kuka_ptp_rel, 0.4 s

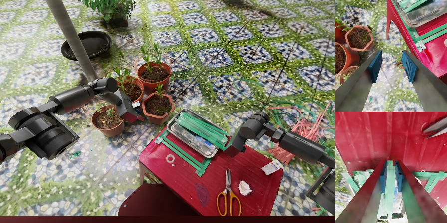R joints 137 -71 21 64 54 -73 -12, 379 -304 51, 3 9 -100, -80 60 3, 14. L joints -142 -101 133 -16 -54 48 55, 543 145 120, 19 -42 -89, -91 -41 0, 35. Torso joints 16. Base. Camera 60 -1 815, 59 0 -81, 0 -100 0

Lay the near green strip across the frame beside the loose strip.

R: PTP_REL {A1 0.15, A2 3.43, A3 2.25, A4 8.25, A5 -1.54, A6 -3.34, A7 3.01}
R: GRIP(8.9)
L: GRIP(35.4)
